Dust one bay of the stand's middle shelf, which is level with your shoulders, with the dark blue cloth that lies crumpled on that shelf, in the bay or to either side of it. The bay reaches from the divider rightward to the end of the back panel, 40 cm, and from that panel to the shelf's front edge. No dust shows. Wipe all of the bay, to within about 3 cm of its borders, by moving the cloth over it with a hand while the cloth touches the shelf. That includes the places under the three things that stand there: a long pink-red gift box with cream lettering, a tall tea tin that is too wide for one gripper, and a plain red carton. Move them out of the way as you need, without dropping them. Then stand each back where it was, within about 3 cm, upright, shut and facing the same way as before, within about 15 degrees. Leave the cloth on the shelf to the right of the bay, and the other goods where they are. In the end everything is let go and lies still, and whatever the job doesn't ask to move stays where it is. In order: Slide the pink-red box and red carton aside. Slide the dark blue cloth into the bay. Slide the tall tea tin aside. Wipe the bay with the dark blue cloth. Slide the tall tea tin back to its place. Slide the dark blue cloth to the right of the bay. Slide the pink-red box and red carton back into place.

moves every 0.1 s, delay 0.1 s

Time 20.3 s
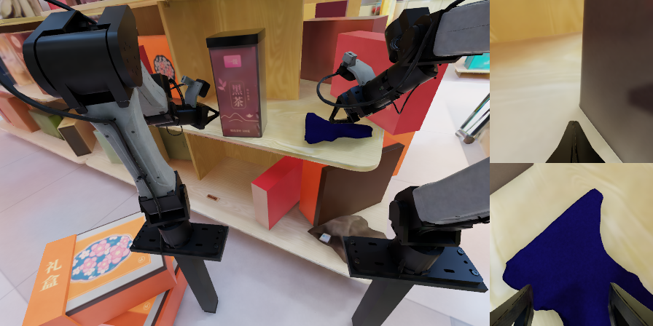C536 R558563375463572558584499554060 L476570411567529568571501429000

R498500501
R498500500
R498500500
hold
hold
hold
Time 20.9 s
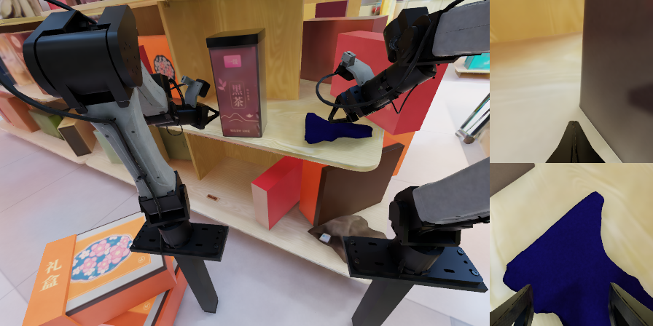C536 R558563376463572559584499555060 L476570411567529568571500429000

hold
hold
hold
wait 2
R492510507
R485521515
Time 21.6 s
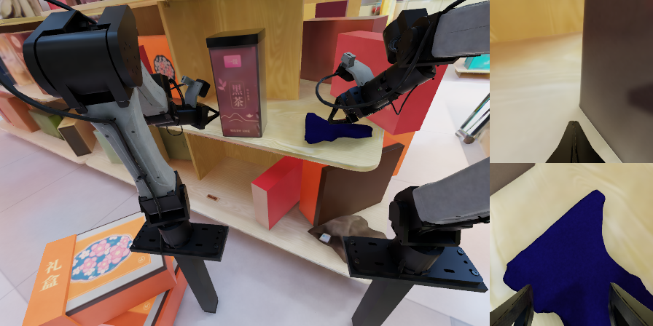C536 R557563376463571559584498555060 L476570411568529568571500429000

R482530516
R491541508494502500500
R498545502495503500500
R502533499496502500500
R502527497495501500500
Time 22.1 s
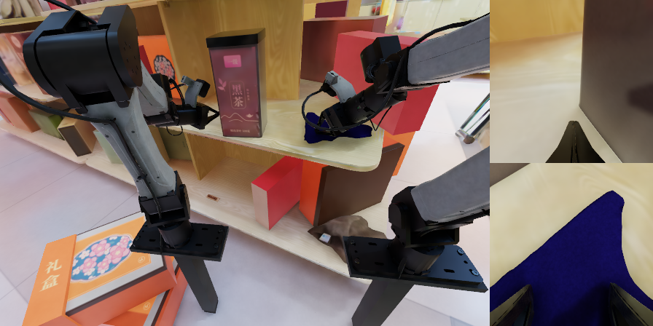C536 R552573382462569562583496556060 L476570411568529568571500429000

R502531494492501499500
R501529498492501500500
R501525502492501500500
R499524514491501500500
R497523526491500500500
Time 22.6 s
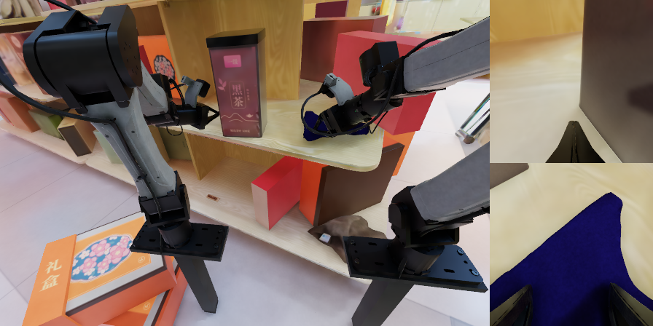C536 R552574384461565565583494556060 L476570411568529568571500429000

R498522520492500500500
R498521521492500500500
R498524524491500499500
R497520530493500500500
R497521532493500500500
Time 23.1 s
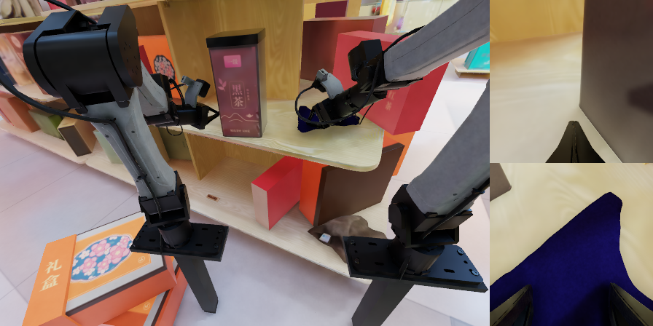C536 R549575398459565564582495557060 L476570411568529568571500429000

R497523532492500500500
R497523531492500500500
R495523532493500500500
R494523534493500500500
R494523530493500500500
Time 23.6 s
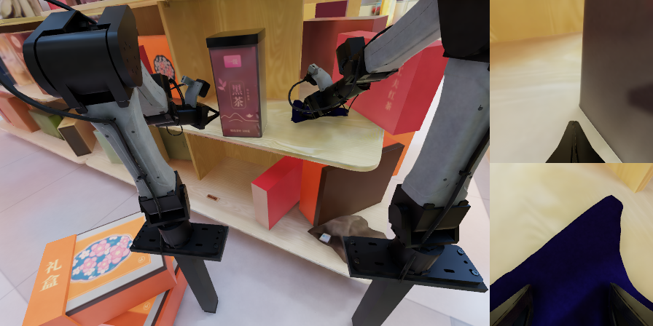C536 R548575412458564564581495558060 L476570411568529568571500429000

R486522528494500500500
R479522526494501501500
R480522521494501501500
R476522519494502501500
R472522520494502501500
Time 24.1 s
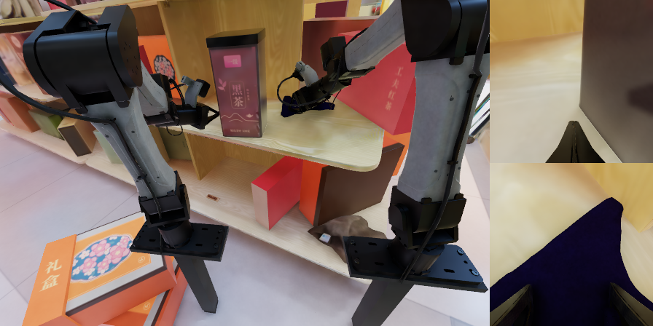C536 R541575425456563564580495560060 L476570411568529568571500429000

R474522518494502500500
R473522519494502500500
R472522521494502500500
R477522517494502500500
R475521517494502500500
